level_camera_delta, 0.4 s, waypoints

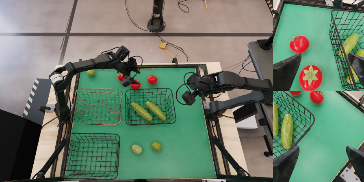R 278 810 382, -30 89 34, 73 -1 68, 79. L 2 876 502, 75 64 -18, -8 -18 -98, 80. Camera 1033, -1 90 43, 100 1 0

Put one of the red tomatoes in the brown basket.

R500500500500500500501 L525514541506495516500
